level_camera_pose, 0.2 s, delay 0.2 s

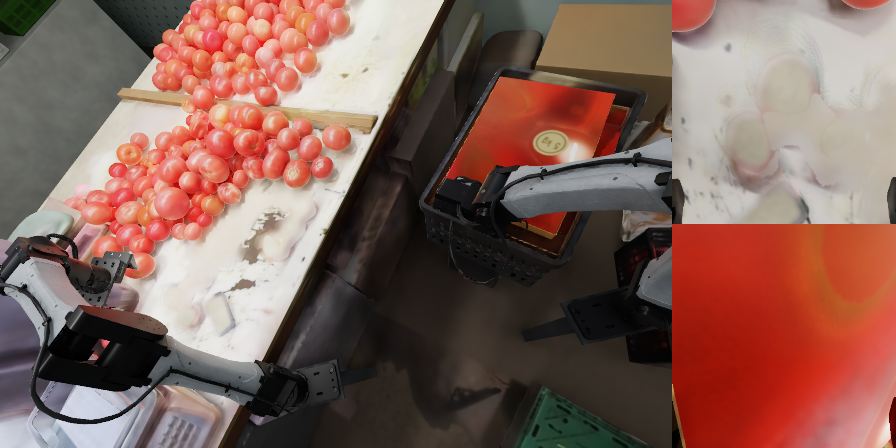R 169 683 326, 35 76 55, 38 -65 66, 97. L -724 543 156, -29 96 4, 12 0 99, 98. Camera 728, -29 87 40, 95 31 0
R542671332535576555538435566097 L319636289471596504512500599098

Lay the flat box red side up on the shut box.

R532655324527579555545439565098 L319636289471596503513500599098
